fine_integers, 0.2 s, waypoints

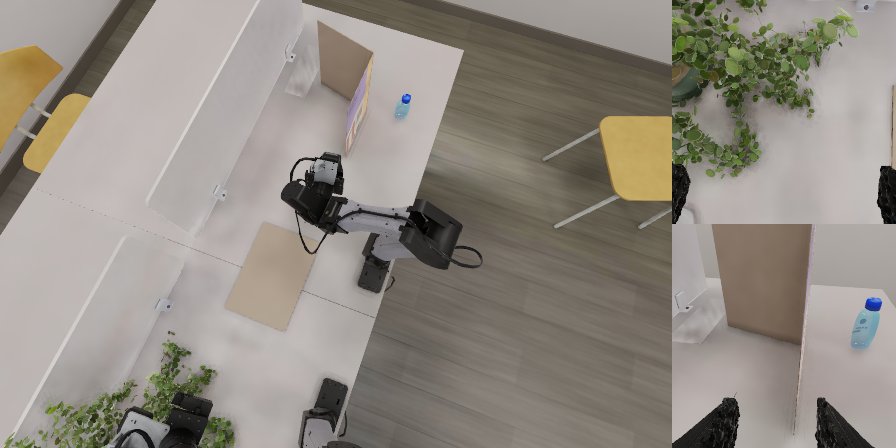R 215 -410 178, 12 -98 -16, -99 -12 0, 40. L 271 271 308, 46 0 -89, 0 -100 0, 94. Camera 47 9 1059, 10 -27 -96, -94 -35 0
21478,-40956,17843,14242,-12627,12059,3959,27074,27067,30773,30486,11,7444,9400

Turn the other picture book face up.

21101,-37868,17317,15685,-11984,12102,4722,27060,27059,30778,30484,6,7441,9400
